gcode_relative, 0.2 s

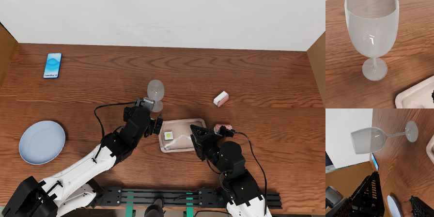R 219 -115 206, 75 56 -36, -34 -14 -93, 53. L 308 53 176, 79 -26 -55, -32 -95 -2, 94. Camera 1 0 919, 40 0 -92, 2 -100 1

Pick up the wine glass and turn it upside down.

T1 G91 G1 X6.0 Y5.5 Z6.7 A2.2 B-1.7 C-3.4 S53.7
T2 G91 G1 X0.7 Y-0.7 Z-0.5 A-0.3 B-0.2 C0.0 S94.8
